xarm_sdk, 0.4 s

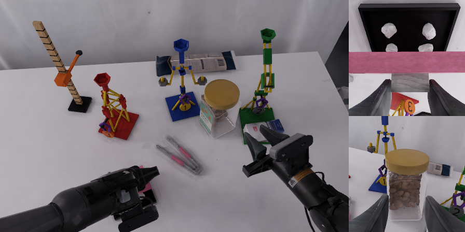R 322 -173 165, 90 40 -18, 41 -91 0, 37. L 251 139 90, 42 16 -89, -35 94 0, 34. Camera 3 5 707, 58 1 -82, -4 -100 -4
right.set_servo_cartesian([322.2, -173.4, 165.3, 179.2, -79.8, 25.0])
right.set_gripper_position(300)
left.set_servo_cartesian([250.9, 139.4, 89.6, 179.9, 26.6, -159.3])
left.set_gripper_position(276)

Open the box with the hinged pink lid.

right.set_servo_cartesian([322.1, -173.5, 165.1, 179.3, -79.6, 24.8])
right.set_gripper_position(294)
left.set_servo_cartesian([267.1, 145.7, 99.7, 180.1, 12.9, -155.9])
left.set_gripper_position(241)
